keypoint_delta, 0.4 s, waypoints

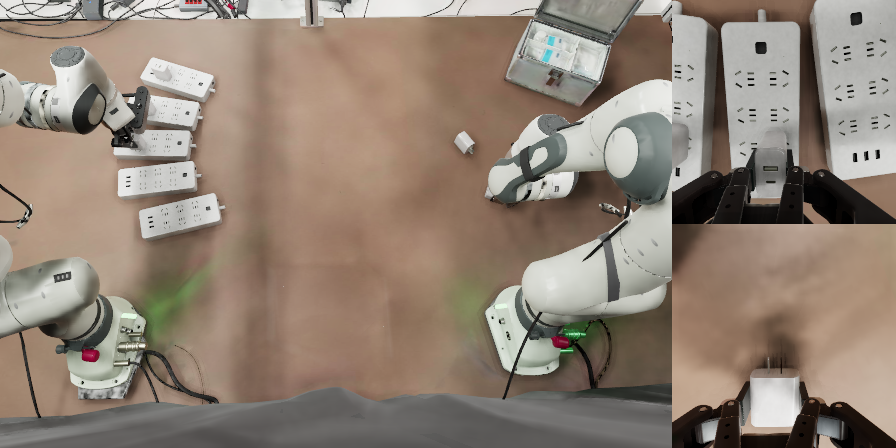R 476 1190 527, 0 100 -1, -35 0 -94, 49. L -558 1145 661, 1 100 0, -2 0 -100, 29. Camera 1210, 1 94 34, 100 -1 0

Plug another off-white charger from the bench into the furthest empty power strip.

R500500501486500462514500537 L499504500501500529500500471
